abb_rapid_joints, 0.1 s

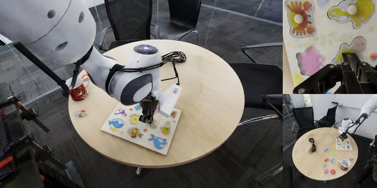R joints -40 68 19 -94 -41 153 -107, 576 -196 19, -1 0 -100, -93 -37 1, 13. Camera 341 -493 589, 39 56 -73, 75 -65 -9
MoveAbsJ [-39.5,67.9,18.9,-93.6,-41.0,153.5,-106.9], vmax, fine, tool0;
g_MoveTo 12.5;

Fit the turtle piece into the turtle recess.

g_MoveTo 3.0;
